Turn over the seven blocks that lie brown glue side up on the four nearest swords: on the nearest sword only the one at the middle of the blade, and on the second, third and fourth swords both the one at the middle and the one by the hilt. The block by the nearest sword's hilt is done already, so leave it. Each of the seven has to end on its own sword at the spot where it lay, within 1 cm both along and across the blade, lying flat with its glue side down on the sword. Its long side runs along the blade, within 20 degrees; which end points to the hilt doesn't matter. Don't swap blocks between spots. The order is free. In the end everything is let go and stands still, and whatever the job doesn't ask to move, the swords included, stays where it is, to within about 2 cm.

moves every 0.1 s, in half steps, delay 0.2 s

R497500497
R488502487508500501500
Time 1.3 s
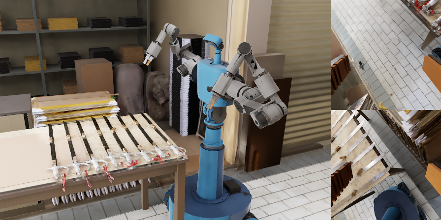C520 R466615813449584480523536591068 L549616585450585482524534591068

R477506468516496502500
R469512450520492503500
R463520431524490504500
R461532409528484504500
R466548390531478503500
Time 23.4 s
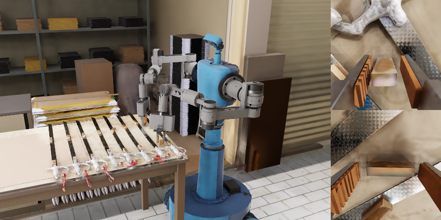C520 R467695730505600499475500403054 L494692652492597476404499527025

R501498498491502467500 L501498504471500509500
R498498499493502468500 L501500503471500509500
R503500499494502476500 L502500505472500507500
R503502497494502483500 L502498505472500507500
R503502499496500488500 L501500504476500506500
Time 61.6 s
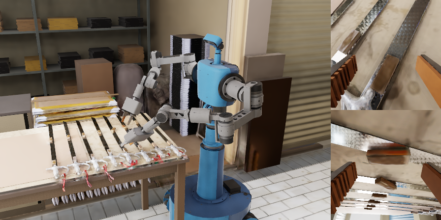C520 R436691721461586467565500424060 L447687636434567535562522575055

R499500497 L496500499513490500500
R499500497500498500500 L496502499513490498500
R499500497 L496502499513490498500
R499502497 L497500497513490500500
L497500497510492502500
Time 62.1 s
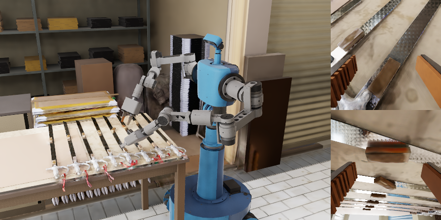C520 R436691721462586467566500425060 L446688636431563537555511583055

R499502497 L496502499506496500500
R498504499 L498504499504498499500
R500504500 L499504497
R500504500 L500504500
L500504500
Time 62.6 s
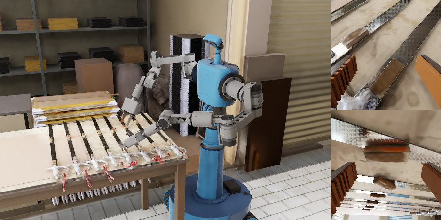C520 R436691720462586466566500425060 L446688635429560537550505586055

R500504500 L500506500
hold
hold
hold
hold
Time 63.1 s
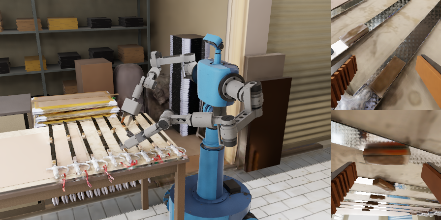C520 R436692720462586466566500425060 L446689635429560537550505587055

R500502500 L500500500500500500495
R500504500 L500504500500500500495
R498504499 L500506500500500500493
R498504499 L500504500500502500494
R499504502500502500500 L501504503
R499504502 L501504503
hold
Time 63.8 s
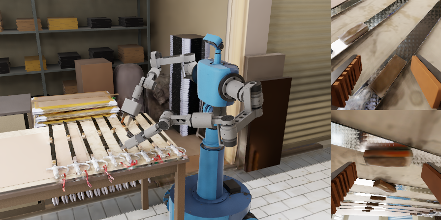C520 R435693720462586466566500425060 L446690635429560538550505586046

R500504500 L500504500
R500506500501502498500 L500504500
R500506500 L502504501
R500504500 L500504500
R500504500 L500506500
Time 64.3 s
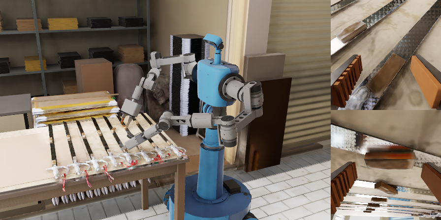C520 R435694720461586467565500424060 L446691635429560538551505586045

R500506500 L500504500
hold
L500502500
R500504500 L500504500
hold
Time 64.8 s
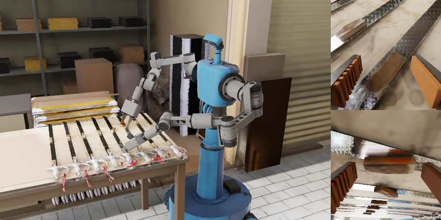C520 R435695721462586467565500424060 L446692635429560538551505586045

hold
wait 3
L500502500500502500495
L500502500500502500495
L500500500500500500492
L500500500500500500492
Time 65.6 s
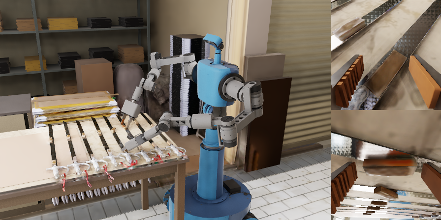C520 R435695721462586467565500424060 L446692635430560538551505586042

L500500500500500500492
L500500500500500500492
L500500500500500500492
L500500500500500500492
L500500500500500500492
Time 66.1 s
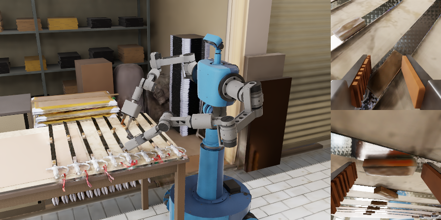C520 R435695721462586467565500424060 L446692635429560538551505586027

L500500500500500500493
hold
hold
hold
hold
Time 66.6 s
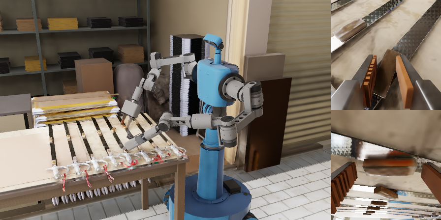C520 R435695721462586467565500424060 L446692635429560538551506586018

hold
hold
hold
hold
L500500500500500500509
L500500500500500500509
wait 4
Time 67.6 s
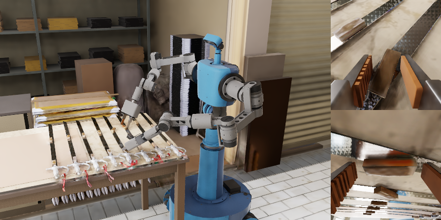C520 R435695721462586467565500424060 L446692635429560538551505586026

L500498500
L500494500
L500494500
L500496500500502500500
L503496499498506499500
L503496499498510499500
L503498499499514497500
L503500499499516496500
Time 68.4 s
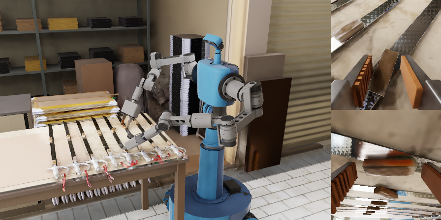C520 R435695721462586467565500424060 L446692635431560540554506584026

L504498501501516498500
L504498501501518498500
L504500499499518496500
L503498503499518496500
L503500503499514497500
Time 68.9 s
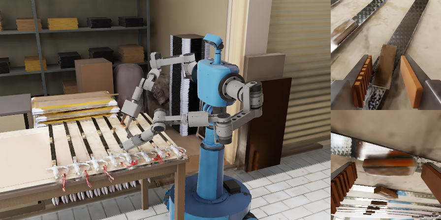C520 R435695721462586467565500424060 L448692634441563550568506573026

L501500503501512498500
L501502503500508500500
L501502504500504500500
L502504501
L500504500
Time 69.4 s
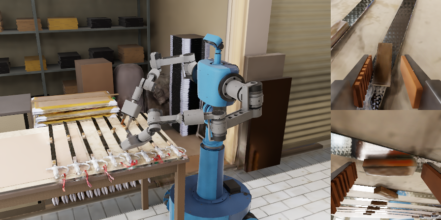C520 R435695721462586467565500424060 L448692634446564555575506566026

L500504500
L500504500
hold
hold
hold
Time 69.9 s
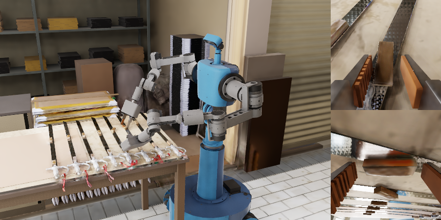C520 R435695721462586467565500424060 L448693634447564555575506566026

hold
R500500500500500500495 L500500500500500500495
R500500500500500500495 L500500500500500500495
R500500500500500500492 L500500500500500500492
R500500500500500500492 L500500500500500500492
R500500500500500500492 L500500500500500500492
R500500500500500500492 L500500500500500500493
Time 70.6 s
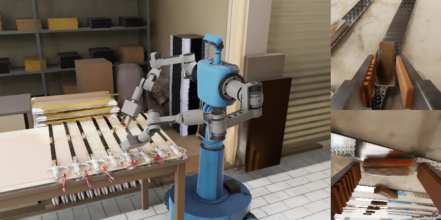C520 R435695721462586467565500424051 L448693634447564555575506566017

R500500500500500500492 L500500500500500500493
R500500500500500500492 L500500500500500500495
R500500500500500500495 L500500500500500500495
R500500500500500500495 L500500500500500500506
R500500500500500500506
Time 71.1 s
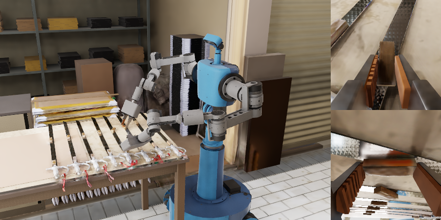C520 R435695721462586467565500424045 L448693634447564555575506566015

hold
hold
hold
R502492501503496503500 L504492501504496495500
R506486502504490506500 L506484502508490490500
R509486505509484510500 L508486503514484486500
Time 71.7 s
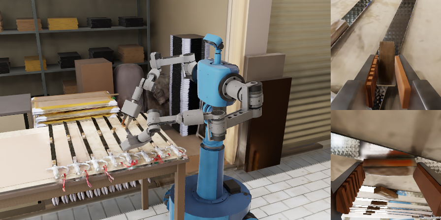C520 R435695721462587468565501424045 L448693635447564556574503567015

R508490507511478510500 L510490502517480483500
R511492506513474511500 L514492503518480481500
R512492509514474514500 L514492503518478479500
R512494507516474514500 L515494501518476479500
R512494507516474514500 L514494503518478479500
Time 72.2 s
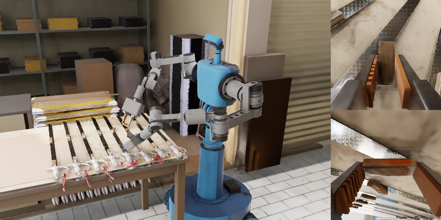C520 R438692722459586468579516441045 L452690637448565556559479578015

R512494507514474514500 L514494503518478479500
R512494509515474512500 L514492503519476477500
R514494509517474512500 L516492502519476477500
R512494507516474514500 L516492504519478477500
R512494507516472514500 L516494504519478477500
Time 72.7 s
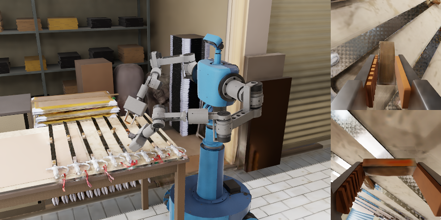C520 R442691724456585470588534466045 L456688638450565557533454582015

R514494507517472512500 L516494504517478476500
R512494509517474512500 L516494502517478476500
R512494509517474512500 L518496504517478476500
R512496509517474512500 L518496504517478476500
R512496507517474512500 L518496504517478476500
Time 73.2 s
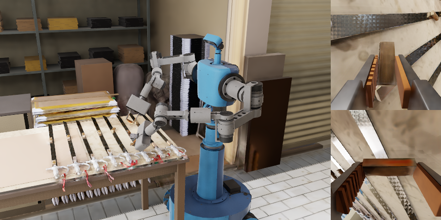C520 R445689725453584472588547493045 L459687639452566557506437578015

R512496507519474513500 L519498505518478475500
R514496507519474511500 L519498505516480474500
R514498507517476511500 L519498505516480474500
R512498507517476512500 L521498506516480474500
R512498507519474513500 L521496506516480474500
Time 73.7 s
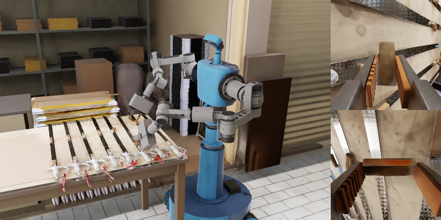C520 R448688727450583474580555523045 L464686640456568559474428564015

R514500509519474511500 L521496506514480473500
R514500507519474511500 L523498506513480471500
R512500507519474511500 L523498506513480471500
R512500507519474511500 L525498507513482471500
R512500507519476511500 L525498507513482471500
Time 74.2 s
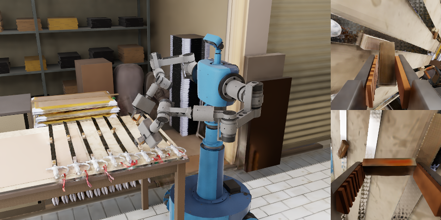C520 R452688729447581476564557551045 L470685642463571560444431546015

R514502507519476511500 L524500509510484472500
R514502507519474511500 L527500508508486471500
R512504507520474509500 L527498508508486471500
R512504509520476509500 L526498510508488471500
R514506507519476511500 L525500507506490472500
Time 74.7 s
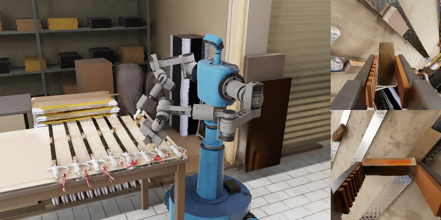C520 R455688731444580478540550577045 L478685644474574563418449527015

R514508507519476511500 L525500507503492474500
R514508507522476510500 L526500510503494474500
R514508507522476510500 L526500510503494474500
R512508507520476509500 L526500510503496475500
R512508507518478509500 L524502509499500478500
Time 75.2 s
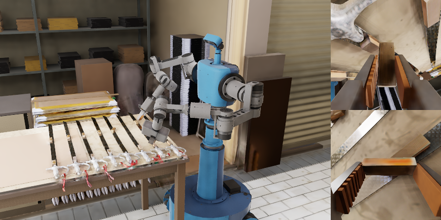C520 R458690734441578480519537591045 L484685645487576564407469518015

R508506503511486504500 L515502505500500487500
R508506503511488504500 L513502505500500487500
R507504505512486507500 L518504504499500485500
R508506503511488504500 L517504506500502487500
R508504503511490504500 L513504505500502489500
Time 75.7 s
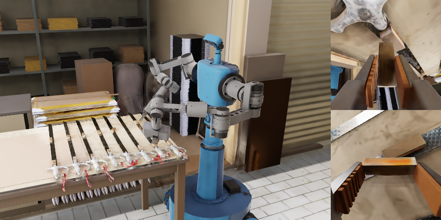C520 R461691735439577481499523597045 L490686647500577564403486517015

R508504503511488506500 L511506504499502491500
R506504502508490503500 L509506503500502494500
R505504504508492503500 L509506503500502494500
R505504504508492503500 L508506503500502494500
R504502501506494502500 L506506502
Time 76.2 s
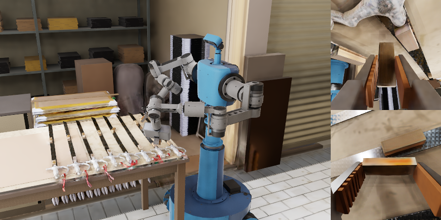C520 R463692735438577482490515598045 L493687648507577564402493519015

R504502501506494502500 L506506502499502496500
R503502503506494502500 L506506502
R503502503506494502500 L505504504499502496500
R504502501506494502500 L504504501
R504502501506494502500 L504504501499502497500
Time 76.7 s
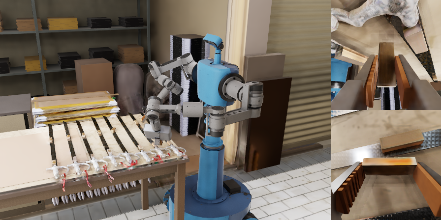C520 R463693736438576482483509598045 L494688648511576564402497520015

R504502501506494502500 L504504501
R504502501506494502500 L504504501501502498500
R504504501506494502500 L504504501501502496500
R504504501506494502500 L504502501
R502502501503496503500 L504502501
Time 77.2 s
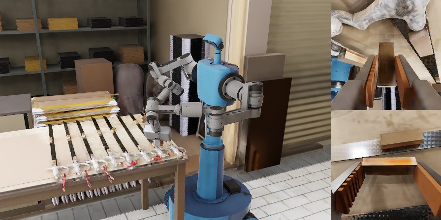C520 R464694737437576483478504597045 L495689648514576563402499522015

R502502501503498503500 L502504501499500497500
R502504501 L500504500
R502504501 L501504503
R500504500 L502504501
R500504500 L501506498
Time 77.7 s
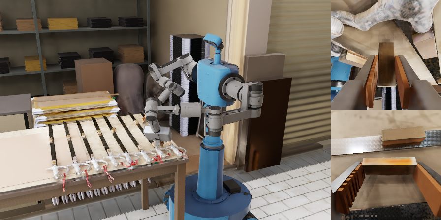C520 R465694737436575483475501597045 L496690649516576563403501522015

R500504500 L500506500
hold
R500504500 L500502500
R500504500 L498504499
hold
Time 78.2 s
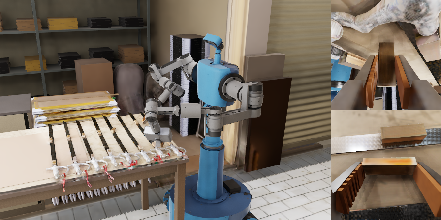C520 R465695737436575483475501597045 L496691649516576563403502522015

hold
hold
hold
R500500500500498500514 L500500500500500500514
R500500500500498500512 L500500500500500500511
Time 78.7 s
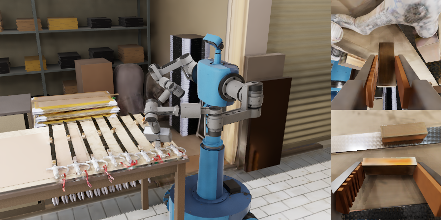C520 R465695737436575483475500597045 L496691649516576563403502522015

hold
hold
hold
hold
R500496500501500498500 L502496501493500502500
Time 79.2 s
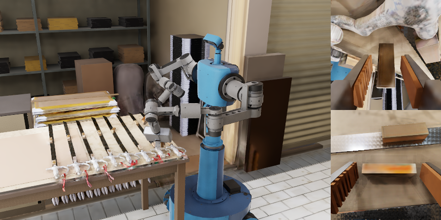C520 R465696737436575483474500597057 L496691649516576563403502522026

R500494500501500496500 L502492501483500505500
R500494500503500491500 L500494500475502506500
R500496500503500486500 L500498500469502508500
R496496501504500482500 L499498502467502509500
R496498501506500479500 L500500500464500510500
R498498499507500475500 L499500502464500510500
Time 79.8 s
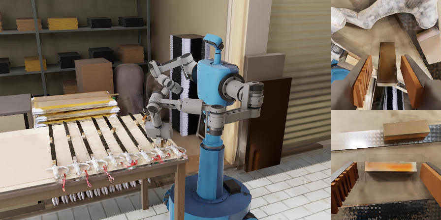C520 R465695737445582485474500597057 L497691650512589543403502523026

R498498499508500473500 L499500502464502510500
R498498499507500475500 L500500500462502510500
R498498499505500474500 L501500503463502508500
R499500497505500474500 L501500504465502509500
R499500497507500475500 L501500504465502509500
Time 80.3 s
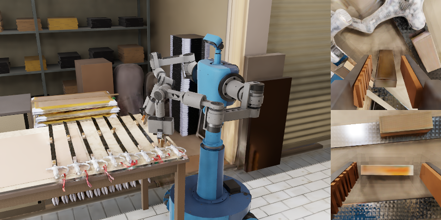C520 R465695737466594491474500596057 L496691650503599511402501521026

R501500498507500475500 L501498503465502509500
R500498500507500475500 L501498504468502507500
R498498499507500475500 L501500504470502506500
R499500497505502474500 L502500505470502506500
R501500496506502472500 L503500503469502508500
